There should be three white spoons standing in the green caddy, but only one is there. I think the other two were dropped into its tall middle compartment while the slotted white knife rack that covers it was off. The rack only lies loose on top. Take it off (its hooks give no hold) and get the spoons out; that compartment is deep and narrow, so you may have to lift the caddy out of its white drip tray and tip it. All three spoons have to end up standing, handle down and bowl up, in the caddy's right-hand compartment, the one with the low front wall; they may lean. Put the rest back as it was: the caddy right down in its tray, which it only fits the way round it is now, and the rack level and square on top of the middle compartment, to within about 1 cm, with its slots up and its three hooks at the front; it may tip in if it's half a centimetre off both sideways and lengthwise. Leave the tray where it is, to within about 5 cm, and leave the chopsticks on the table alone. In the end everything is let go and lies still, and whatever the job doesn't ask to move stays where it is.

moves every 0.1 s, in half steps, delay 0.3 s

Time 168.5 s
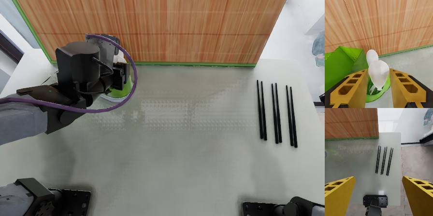C564 R584560299499590543600503494093 L459597334519546587597506476039

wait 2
L500500500
L500498500
L499480489
L497462479
L491444462
L482428451496500500500
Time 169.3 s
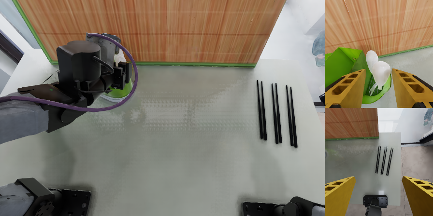C564 R584560299499590543600503494093 L459596335519546587597506476049

L459446444486504504500
L438474443475506507500
L423506439466508512500
L414530443462512513500
L421540444464516512500
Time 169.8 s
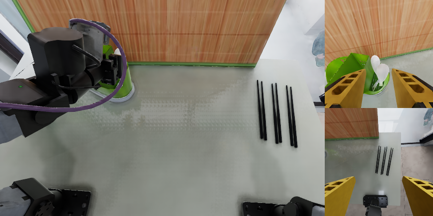C564 R584560299499590543600503494093 L456584330520544587597505476049

L424542445467518511500
L454534453475518507500
L457534456477520507500
L451538457478520504500
L434540458476518505500
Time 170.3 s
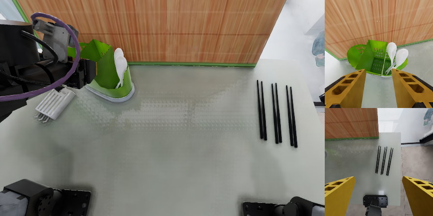C564 R584560299499590543600503494093 L437586325516559579597506475049

L455532461481516502500
L464536460481520502540
L460540461481522502540
L443548463477518502526
L462544467478518501505
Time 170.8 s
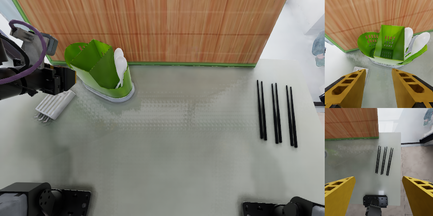C564 R584560299499590543600503494093 L423591322517567572596506472058

L470548468478520499500
L466544470480520500500
L448550469478518499500
L467540471481518498500
L471542471479520499500
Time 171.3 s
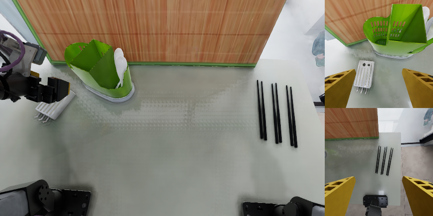C564 R584560299499590543600503494093 L411598319518574565594506468093

L469546471479520499500
L455554470475518498500
L470546470478516495500
L483542473478518495500
L490538474478518495500
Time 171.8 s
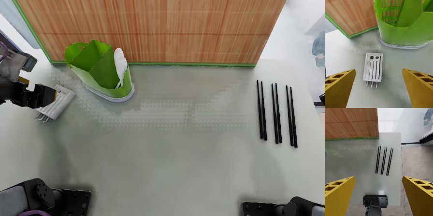C564 R584560299499590543600503494093 L397605317517580557593506464093

L488540475478516495500
L491540471477512493500
L502530471480510494500
L510528473483508492500
L515530475485506492500
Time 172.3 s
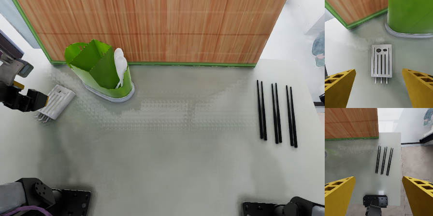C564 R584560299499590543600503494093 L388612317517586549591506458093

L516534477485504492500
L514534478486502493500
L514528478488502493500
L515528480489502494500
L518532483489502494500
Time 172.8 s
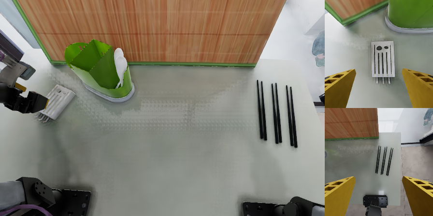C564 R584560299499590543600503494093 L387616317519587545589504455093

L518532481489502494500
L519530480489502494500
L518530476488502493500
L519530475488502493500
L520528473488502493500
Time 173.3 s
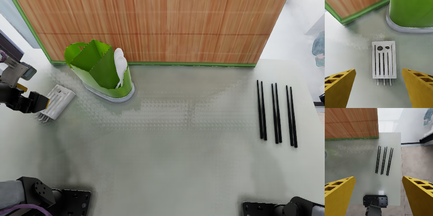C564 R584560299499590543600503494093 L386617318519587545589504455093

L520526473488502493500
L522526472488502493500
L522526472488502493500
L522526472488502493500
L522526472486502493500
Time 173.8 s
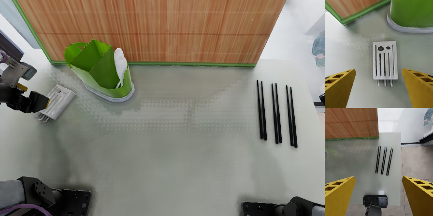C564 R584560299499590543600503494093 L386617318519587545589504455093

L522526472486502493500
L522524472488502493500
L522524472488502493500
L522524472488502493500
L521522475488502493500
L519522475488502493500
L519522475488502493500
L519522475488502493500
L519520475488502493500
L519520475488502493500
L520518477489502494500
L518518478490502493500
L518518478490502493500
L518518478490502493500
L518516478490502493500
L518516478490502493500
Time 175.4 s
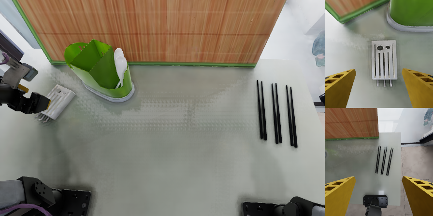C564 R584560299499590543600503494093 L386618318519588544589503455093

L518516478490502493500
L518516478490502493500
L518516478490502493500
L514512482491502495500
L512506488494502496500
L507504492
L506504495
L505502496
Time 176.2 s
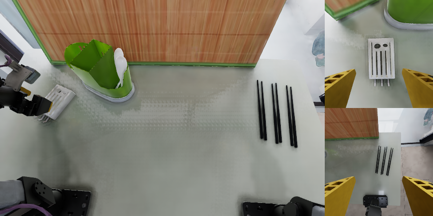C564 R584560299499590543600503494093 L388620316520588542589501455093

L505502496
L507510501497500499500
L508518507500498500500
L509528515
L506534522504496503500
L497532532506494504500
L494528534509492505500
L492524535509492505500
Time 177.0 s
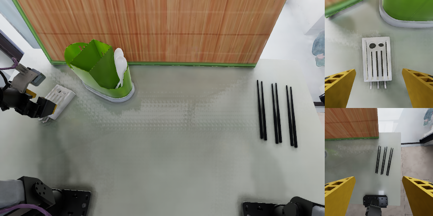C564 R584560299499590543600503494093 L391623315523589539588498453093

L493524532509492505500
L496524529506492504500
L498524523504494503500
L498518519503494501500
L496514515503494501500
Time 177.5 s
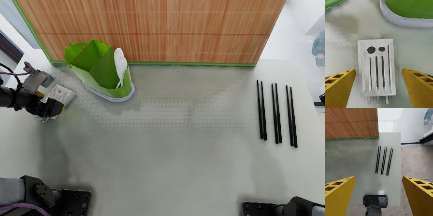C564 R584560299499590543600503494093 L392630319522589540589499453093

L494506511503494501487
L493502510503494501487
L493500510503494501493
L493500510503494501500
L493500510
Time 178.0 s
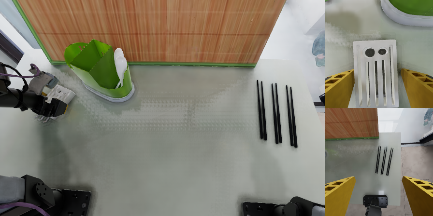C564 R584560299499590543600503494093 L393633320522589540589498454084

L493500510
L495500509504496503475
L494500507501496502475
L496500506501498502480
L497500504501498502480
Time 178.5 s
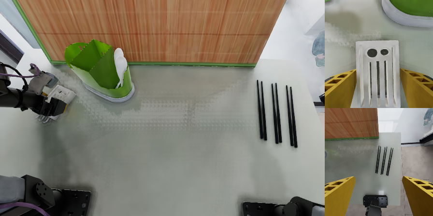C564 R584560299499590543600503494093 L393633320522589540589499455078

L497500504501498502480
L497500504
L497500504
L497476504
L498452501
L500418500
L498386501501500502490
L501346506
L504326505
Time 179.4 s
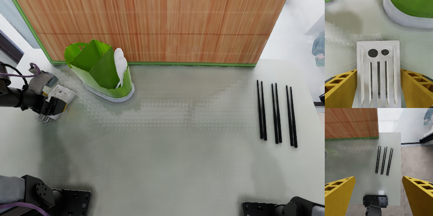C564 R584560299499590543600503494093 L393633320521589540590498456076

L520322491
L535328479498502496490
L559340475
L577348475496500495490
L589380483
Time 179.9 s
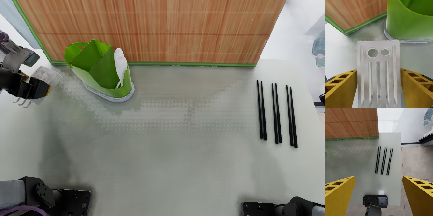C564 R584560299499590543600503494093 L392607324520588543589502455076

L585408489498498496490
L579428494
L553442495500492500490
L552442511504492500490
L552448522507492501490
